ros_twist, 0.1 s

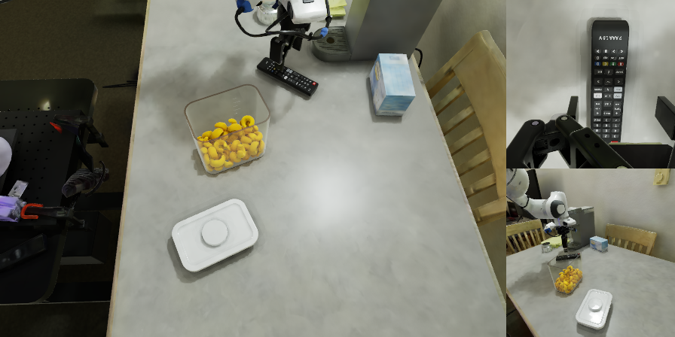R 706 222 74, -2 1 -100, 62 78 0, 76. Camera 578 -391 691, 3 45 -89, 100 -7 0

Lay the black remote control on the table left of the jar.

twist: {linear: {x: 0.011, y: 0.004, z: -0.029}, angular: {x: 0.00, y: 0.00, z: 0.00}}
gripper: {position: 0.076}
